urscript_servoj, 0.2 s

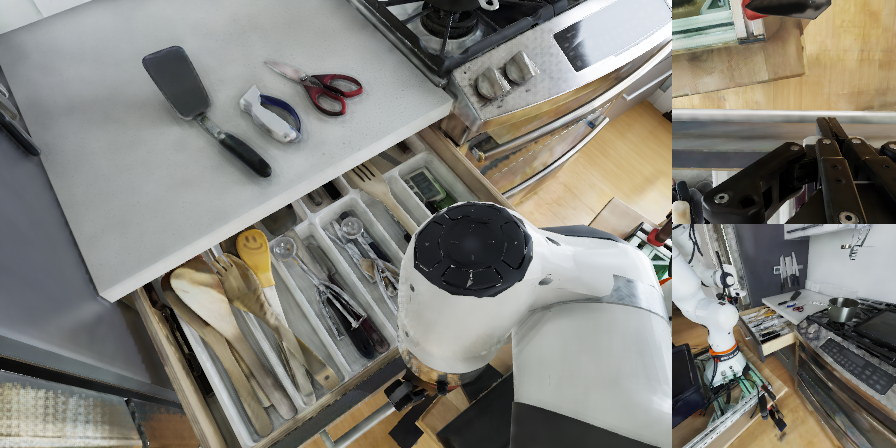R joints 24 -21 34 -158 25 133 45, 175 309 10, -16 1 -99, 15 99 -2, 3. Camera 209 442 591, 33 -31 -89, -68 -73 0
servoj([0.4227, -0.3589, 0.5919, -2.7522, 0.4438, 2.3230, 0.7833])
rq_move(246)

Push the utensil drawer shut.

servoj([0.4536, -0.2896, 0.7079, -2.7375, 0.4537, 2.4357, 0.9185])
rq_move(254)
